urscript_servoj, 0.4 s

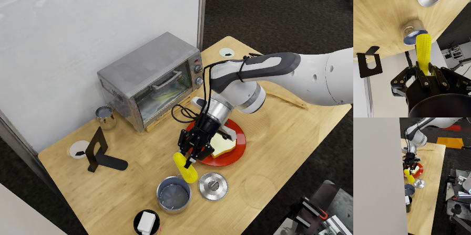R joints -16 18 17 -117 60 107 -113, 536 210 183, -14 87 -47, -95 1 31, 34. Camera 262 486 902, 46 -42 -78, -67 -74 0
servoj([-0.2797, 0.3140, 0.2909, -2.0491, 1.0545, 1.8636, -1.9763])
rq_move(158)

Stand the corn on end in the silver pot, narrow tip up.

servoj([-0.3021, 0.4138, 0.3409, -2.0175, 1.1333, 1.7716, -2.3057])
rq_move(255)
